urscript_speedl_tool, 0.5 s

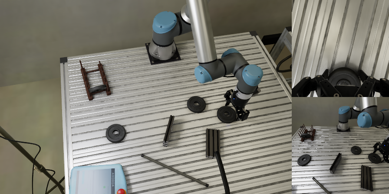R 417 1122 639, 0 100 0, 40 0 -91, 87. Camera 1126, 0 84 55, 100 0 0

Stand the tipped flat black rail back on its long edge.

speedl(in_tool([0.020, -0.001, -0.062, 0.00, 0.00, 0.00]), a=5)
rq_move(0)
